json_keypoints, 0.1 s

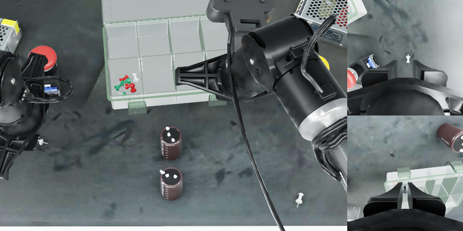R 471 -78 76, 36 17 -92, -7 99 15, 7. L 425 184 43, 21 -4 -98, -94 27 -22, 26. Camera 0 1 853, 48 -1 -88, -1 -100 0
{"right": {"points": [427.8, -98.1, 186.5, 471.5, -91.5, 74.2, 469.7, -64.9, 78.2]}, "left": {"points": [399.3, 189.0, 160.1, 403.6, 190.6, 38.1, 446.4, 178.2, 48.0]}}

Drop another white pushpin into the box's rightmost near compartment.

{"right": {"points": [451.4, -98.7, 183.2, 500.4, -87.3, 73.8, 498.9, -67.6, 77.1]}, "left": {"points": [407.2, 187.2, 135.9, 404.9, 190.2, 13.8, 448.3, 177.6, 21.2]}}
